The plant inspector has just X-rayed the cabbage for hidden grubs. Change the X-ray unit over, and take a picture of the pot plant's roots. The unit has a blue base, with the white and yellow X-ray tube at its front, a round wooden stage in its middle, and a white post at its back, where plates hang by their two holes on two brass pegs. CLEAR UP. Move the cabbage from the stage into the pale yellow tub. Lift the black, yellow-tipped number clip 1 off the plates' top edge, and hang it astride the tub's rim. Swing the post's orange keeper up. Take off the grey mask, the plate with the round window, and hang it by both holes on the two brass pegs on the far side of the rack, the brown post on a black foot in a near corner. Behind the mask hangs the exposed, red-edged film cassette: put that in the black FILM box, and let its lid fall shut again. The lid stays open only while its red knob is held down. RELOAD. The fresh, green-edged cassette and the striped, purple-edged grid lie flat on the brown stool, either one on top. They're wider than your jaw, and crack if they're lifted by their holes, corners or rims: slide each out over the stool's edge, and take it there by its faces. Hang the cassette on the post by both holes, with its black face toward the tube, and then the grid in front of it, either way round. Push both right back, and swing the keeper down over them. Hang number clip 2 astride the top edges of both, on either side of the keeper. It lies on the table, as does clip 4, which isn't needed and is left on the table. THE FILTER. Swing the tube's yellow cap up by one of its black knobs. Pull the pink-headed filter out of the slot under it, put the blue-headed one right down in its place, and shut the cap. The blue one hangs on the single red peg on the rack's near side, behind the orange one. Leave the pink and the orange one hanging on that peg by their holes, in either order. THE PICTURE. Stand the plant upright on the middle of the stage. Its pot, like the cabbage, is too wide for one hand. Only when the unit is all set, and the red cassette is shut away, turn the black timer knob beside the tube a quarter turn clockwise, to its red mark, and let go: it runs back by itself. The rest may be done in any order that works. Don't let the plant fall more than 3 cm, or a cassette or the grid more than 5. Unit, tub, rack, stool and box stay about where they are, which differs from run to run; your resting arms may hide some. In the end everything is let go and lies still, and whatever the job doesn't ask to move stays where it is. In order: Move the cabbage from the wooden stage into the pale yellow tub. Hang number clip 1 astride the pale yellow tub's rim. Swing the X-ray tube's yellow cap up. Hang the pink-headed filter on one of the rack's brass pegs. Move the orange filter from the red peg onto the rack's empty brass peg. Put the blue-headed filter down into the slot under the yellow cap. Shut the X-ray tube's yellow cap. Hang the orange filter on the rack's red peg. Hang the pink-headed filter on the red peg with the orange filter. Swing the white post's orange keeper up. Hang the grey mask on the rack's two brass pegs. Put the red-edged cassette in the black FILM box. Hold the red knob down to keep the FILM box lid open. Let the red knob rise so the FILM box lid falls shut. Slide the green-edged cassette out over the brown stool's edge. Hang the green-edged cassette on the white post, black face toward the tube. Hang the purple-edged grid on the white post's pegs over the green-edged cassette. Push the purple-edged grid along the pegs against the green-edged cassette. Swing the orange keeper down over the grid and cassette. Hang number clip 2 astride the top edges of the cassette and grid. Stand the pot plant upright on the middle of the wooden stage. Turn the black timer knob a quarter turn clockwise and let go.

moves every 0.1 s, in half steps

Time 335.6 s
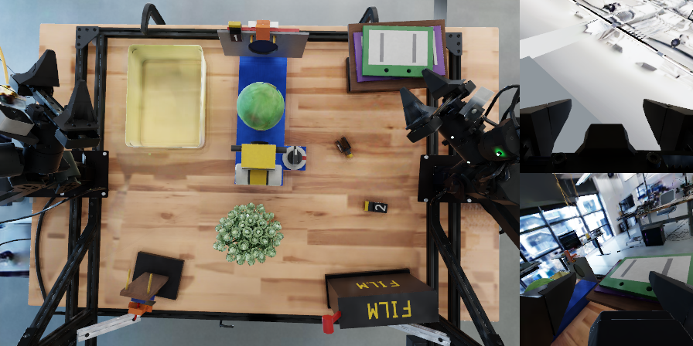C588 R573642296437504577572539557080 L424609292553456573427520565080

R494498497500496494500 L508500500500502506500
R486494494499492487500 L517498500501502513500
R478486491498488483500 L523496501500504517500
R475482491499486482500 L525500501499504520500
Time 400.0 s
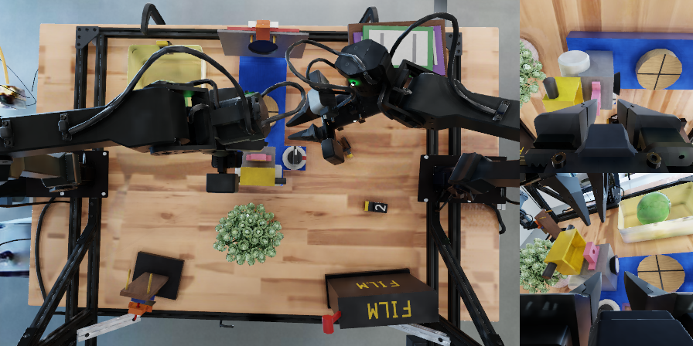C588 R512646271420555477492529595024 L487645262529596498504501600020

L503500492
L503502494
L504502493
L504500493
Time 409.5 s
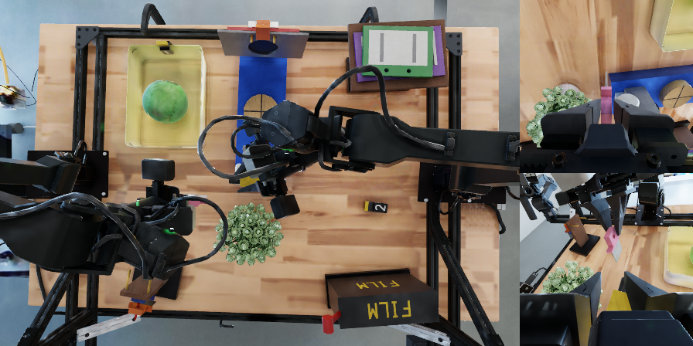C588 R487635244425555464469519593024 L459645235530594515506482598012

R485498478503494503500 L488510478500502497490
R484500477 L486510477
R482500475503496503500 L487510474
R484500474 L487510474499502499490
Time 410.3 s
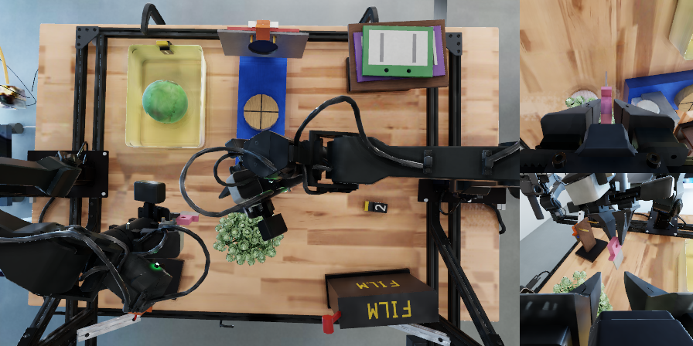C588 R481635234425553460463515591024 L454649226533593515508482598012

R486500477501496504500 L486510477497502497490
R486502477 L486510477
R485502476501496504500 L485508476497502500490
R485502476503496506500 L485508476497502500490
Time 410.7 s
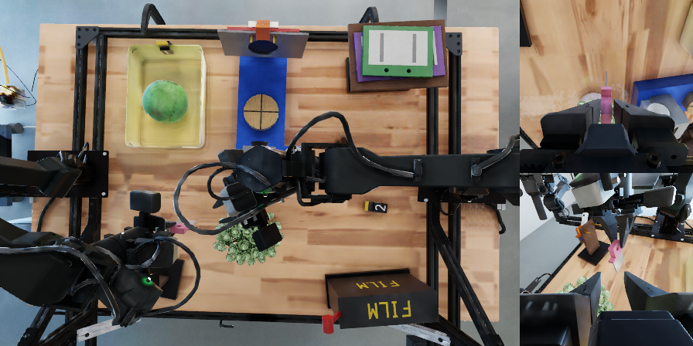C588 R478635229425551459460514591024 L451651221535593513509483598012

R487502474 L484510477497502500490
R487504474503498503500 L484510477496502498490
R485502476501496504500 L485510476
R488502478 L486508477499502499490
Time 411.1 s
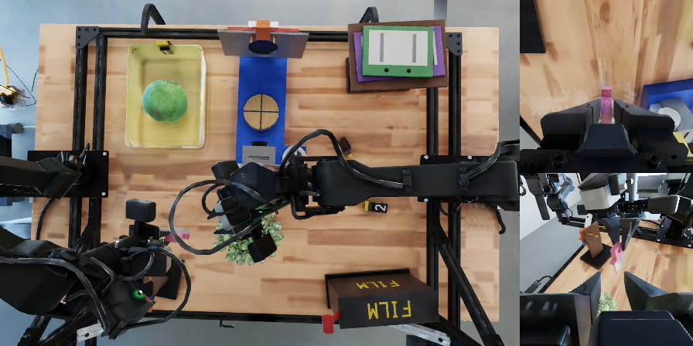C588 R475636225424550458458511590024 L448653216536593511510485598012

R489500480501496504500 L485508478497504500490
R492500483 L482508478
R492504483 L481508477497504500490
R492504483500498503500 L481508477496504501490
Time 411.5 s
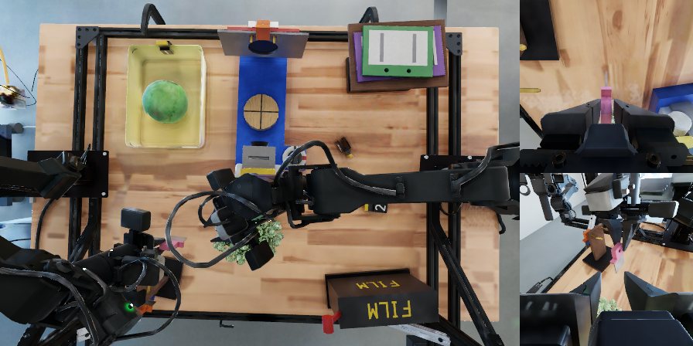C588 R474637221424549457456510589024 L445655212536593508513486598012

R491502484 L484506480
R495502486501498504500 L485506478496502501490
R493502487 L485506481
R495504489 L486506486499502501490
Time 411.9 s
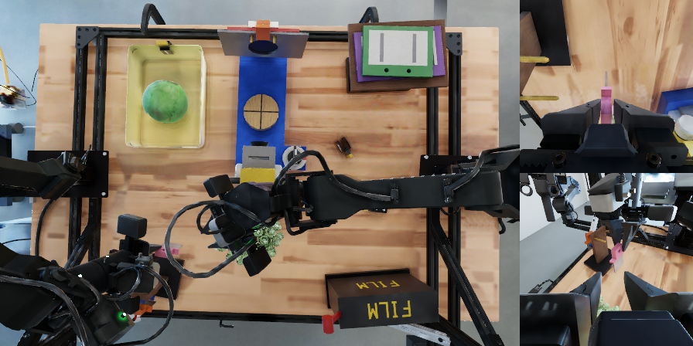C588 R472637218424548456454509589024 L442656208535593506514488598012

R496500490 L489504488
R496500493500498503500 L490504490499502501490
R496502496 L490502490499502501490
R496502493 L490502490499502501490
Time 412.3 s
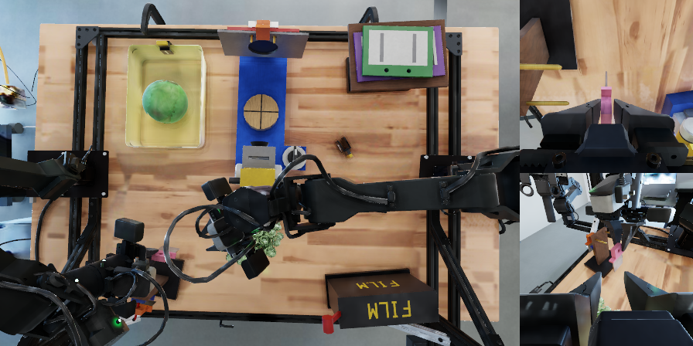C588 R472637217423547456454508588024 L440656206535594505516489598012

R497502494 L490502490
R497500494 L492502491499502501490
R499502496501500501500 L492502491
R497500494 L493502493499502501490
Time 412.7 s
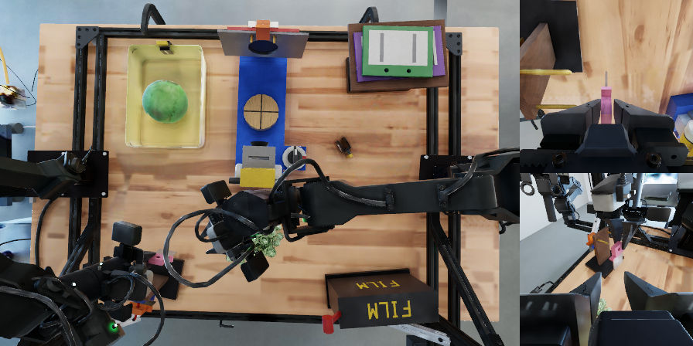C588 R471638215423547456453508588024 L439657204534594504517490598012

R499502496 L493502493
R497502497 L494502494
R497500497 L496502496499500501490
L496502496
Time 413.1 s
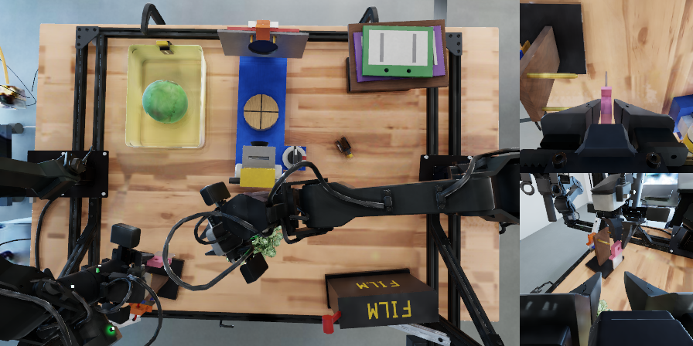C588 R471638215423547456453507588024 L438657203534594503518491598012

L494502494499502501490
L493502493
L494502494
L494500494499500501490
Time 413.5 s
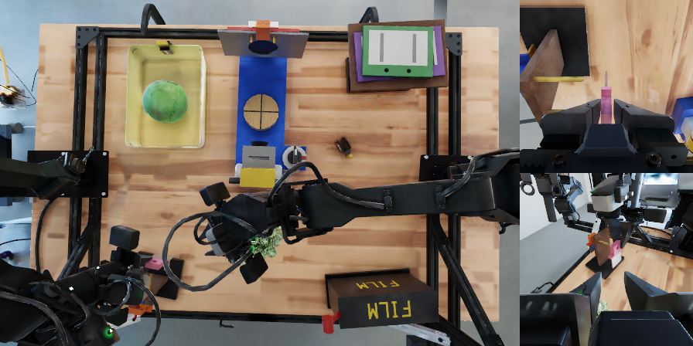C588 R471638215423546456453507588024 L437657202533594502518491598012

L494500494
L494500494499502501490
L494500497
L497500497
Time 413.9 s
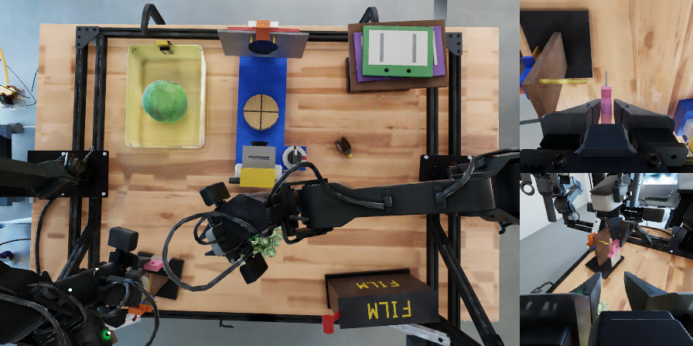C588 R471638215423546456453507588024 L436658201533595501519492598012

hold
hold
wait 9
L499500493
L498500486499498501490
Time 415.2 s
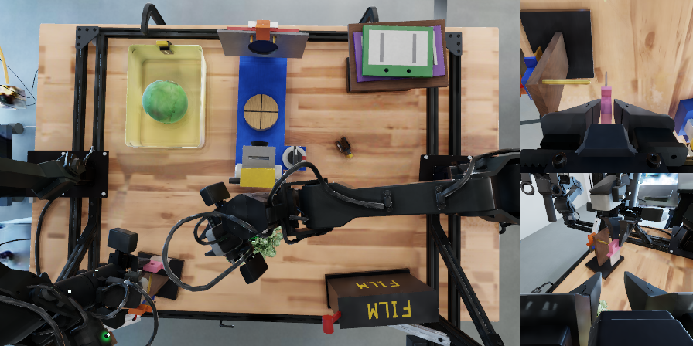C588 R471638215423547456453507588024 L436657200532595501519492598012

L497502489
L499502490
L497500489
L498500486
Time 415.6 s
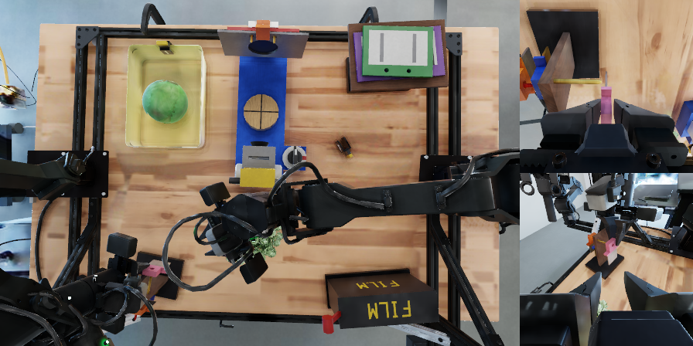C588 R471638215423547456453507588024 L435658198532595501519493598012

L497500489
L499500490
L497500491
L499500490
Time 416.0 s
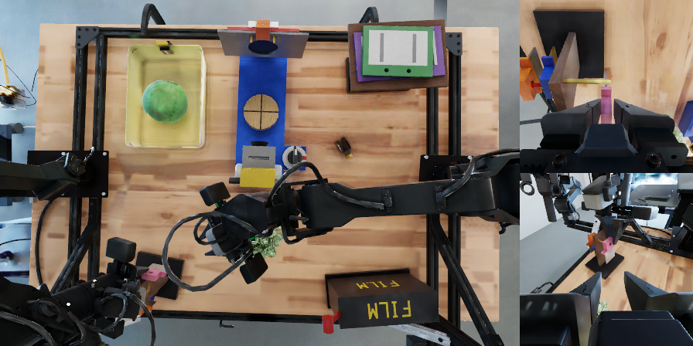C588 R471638215423547456453507588024 L435658196532595501518493598012

L499500493
L499500493
L499500493
L499500493
